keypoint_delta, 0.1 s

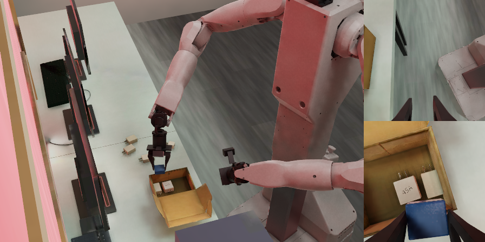R -94 1447 1389, -1 89 -46, -100 0 2, 46. L 184 1416 1315, -16 75 64, 97 -1 25, 23. Base. Head -44 60. Camera 1548, 0 65 76, 100 0 0

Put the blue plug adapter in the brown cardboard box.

R517500485506502509518502497 L500500500505500501496500499 B500500500
